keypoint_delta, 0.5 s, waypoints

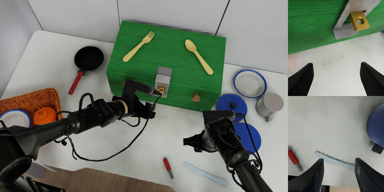R 211 848 215, 9 99 9, 100 -8 -4, 45. L 1 827 357, 53 73 44, 81 -29 -50, 65. Camera 990, 0 91 42, 100 0 0

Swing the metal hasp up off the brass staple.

R556434522501467604508476582 L570492476450520560419482531
